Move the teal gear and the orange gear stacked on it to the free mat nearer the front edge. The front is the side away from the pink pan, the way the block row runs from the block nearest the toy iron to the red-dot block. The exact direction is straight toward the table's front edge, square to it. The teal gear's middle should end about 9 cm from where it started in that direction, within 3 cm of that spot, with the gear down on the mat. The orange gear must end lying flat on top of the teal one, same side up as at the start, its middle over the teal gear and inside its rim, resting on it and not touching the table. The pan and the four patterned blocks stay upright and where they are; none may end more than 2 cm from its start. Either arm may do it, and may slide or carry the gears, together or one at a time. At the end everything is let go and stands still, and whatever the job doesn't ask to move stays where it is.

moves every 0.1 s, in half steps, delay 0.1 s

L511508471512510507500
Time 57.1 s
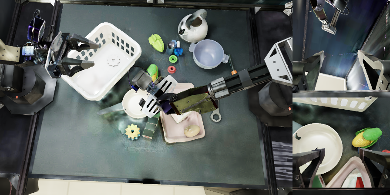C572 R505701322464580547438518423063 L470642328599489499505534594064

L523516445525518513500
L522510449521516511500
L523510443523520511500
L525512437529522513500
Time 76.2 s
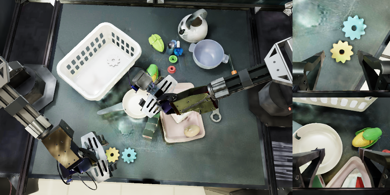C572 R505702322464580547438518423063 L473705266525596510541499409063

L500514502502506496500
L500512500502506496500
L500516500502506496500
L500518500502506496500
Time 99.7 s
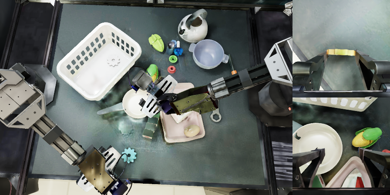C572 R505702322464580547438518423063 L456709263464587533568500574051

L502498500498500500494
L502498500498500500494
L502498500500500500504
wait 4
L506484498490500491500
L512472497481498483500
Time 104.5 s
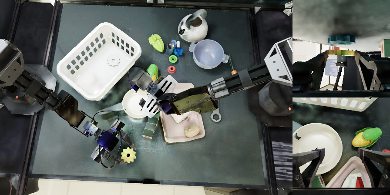C572 R505702322464580547438518423063 L490706263573550452554502584051

hold
L500504500
L500508500
L500508500
L500508500
L500508500
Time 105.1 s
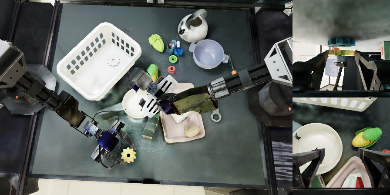C572 R505702322464580547438518423063 L490707263573550452554502584051

L500506500
L500504500
L500504500
L500504500
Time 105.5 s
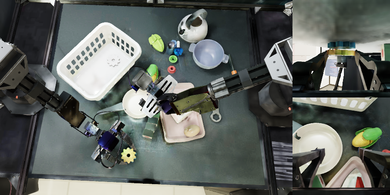C572 R505702322464580547438518423063 L490708263573550452554502584051

L500504500
hold
L500504500
hold
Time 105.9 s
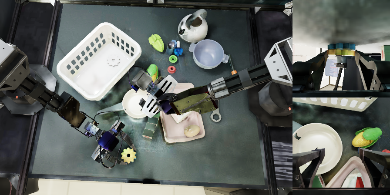C572 R505702322464580547438518423063 L490709263573550452554502584051

L500504500
L500504500
L500506500
L500508500
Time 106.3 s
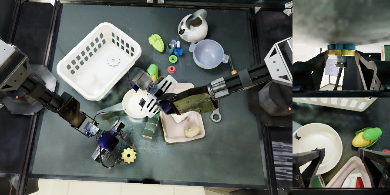C572 R505702322464580547438518423063 L490709263573549452554502584051

L500500500
L500500500500500500500
hold
hold
L500500500500500500514
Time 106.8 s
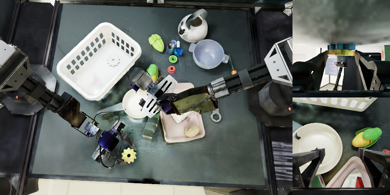C572 R505702322464580547438518423063 L490709263573549452554502584051

L500500500500500500514
L500500500500500500510
hold
hold
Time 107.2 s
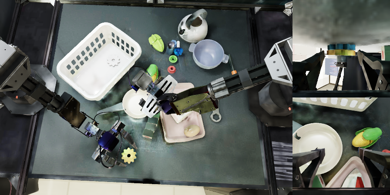C572 R505702322464580547438518423063 L490709263573549452554502584063

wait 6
L498480500
L496458502
L494438504
L490432506
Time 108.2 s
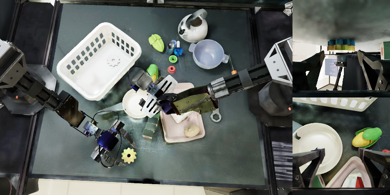C572 R505702322464580547438518423063 L489704264573549452554502584063

L483436511
L475442515
L483462511
L492482504
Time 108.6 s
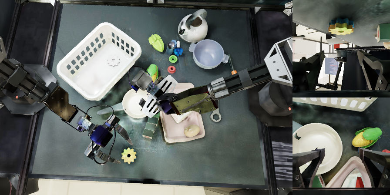C572 R505702322464580547438518423063 L486695266573549452554502584063

L498492500
L498496500
L500494500
L500494500
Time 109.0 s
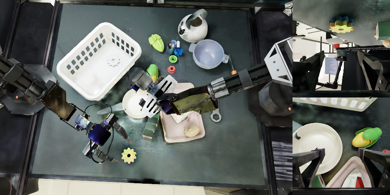C572 R505702322464580547438518423063 L486695266573549452554502584063

L500492498
L500494498
L500492498
L500492498
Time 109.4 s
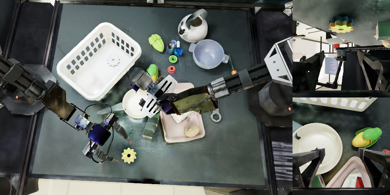C572 R505702322464580547438518423063 L486695266573549452554502584063

L500494498
L500494498
L500496498
L500494498
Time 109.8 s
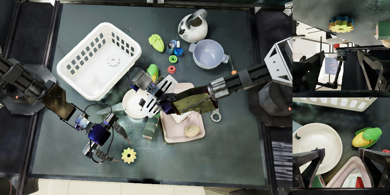C572 R505702322464580547438518423063 L486695266573549452554502584063

L500494498
L500496498
L500494498
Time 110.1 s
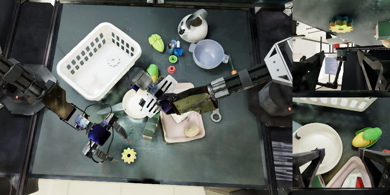C572 R505702322464580547438518423063 L486695266573549452554502584063

L500496498
L500496498
L500494498
L500496498
L500494498
L500494498
L500496498
L500496498
L500496498
L500494498
L500494498
L500496498
L500496498
L500496498
L500496498
L500496498
L502496500
L500496498
done
